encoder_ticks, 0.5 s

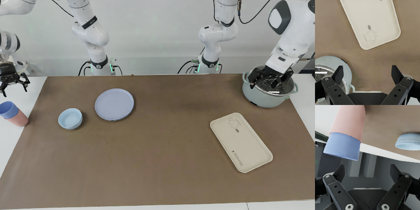R joints -29 4 -34 -133 76 104 35, 430 -731 157, 83 43 -36, -51 84 -18, 87. L joints 6 -2 -6 -97 1 93 4, 540 443 311, -3 3 -100, -3 -100 -3, 87. Camera 1024 -25 892, -57 3 -82, 3 100 1
1714,2088,1661,532,2916,3229,2445,87,2112,2023,1974,945,2063,3110,2095,87

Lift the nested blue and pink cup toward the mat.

1687,2174,1654,520,3066,3240,2483,87,2112,2023,1974,945,2063,3110,2095,87
